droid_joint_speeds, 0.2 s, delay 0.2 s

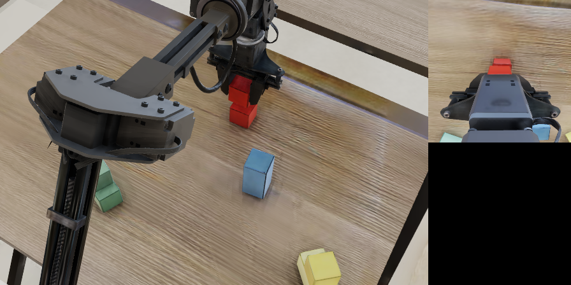R joints 5 36 -23 1 76 1, 428 37 63, 0 0 -100, 7 -100 0, 29. Camera 14 -165 585, 50 30 -81, 51 -86 0

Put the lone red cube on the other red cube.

[0.00, 0.01, 0.02, 0.00, -0.03, 0.00, 0.68]
